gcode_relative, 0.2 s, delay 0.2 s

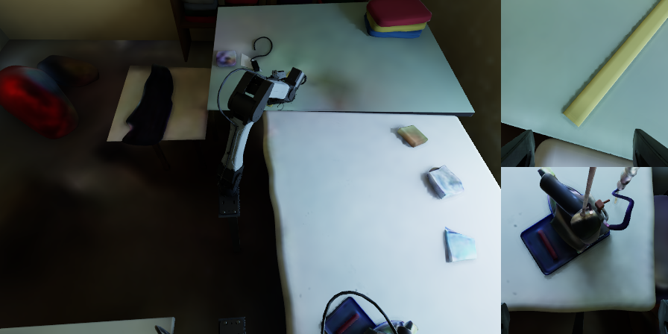R 274 -306 319, 49 2 -87, 2 -100 -1, 98. L 225 698 82, -12 71 -69, 99 16 -1, 65. Camera 55 -208 967, 3 52 -85, 100 -6 0

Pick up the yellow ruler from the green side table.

T2 G91 G1 X-0.6 Y4.3 Z-2.5 A0.0 B-0.1 C1.0 S63.9
